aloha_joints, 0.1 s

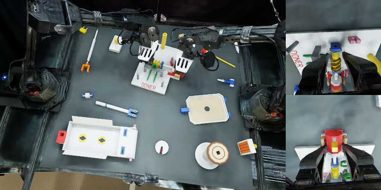R joints -22 14 18 0 58 173, 144 -105 48, 1 0 -100, -97 24 -1, 36. L joints 23 29 -5 -1 65 -145, 175 23 41, -1 -2 -100, 97 -24 -1, 29. Camera -305 21 802, 38 2 -93, 9 -100 1
[0.402, 0.508, -0.081, -0.014, 1.126, -2.523, 0.44, -0.392, 0.239, 0.307, -0.001, 1.012, 3.018, 0.54]

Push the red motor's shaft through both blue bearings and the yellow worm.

[0.402, 0.508, -0.081, -0.014, 1.126, -2.523, 0.44, -0.389, 0.257, 0.280, -0.002, 1.023, 3.019, 0.47]
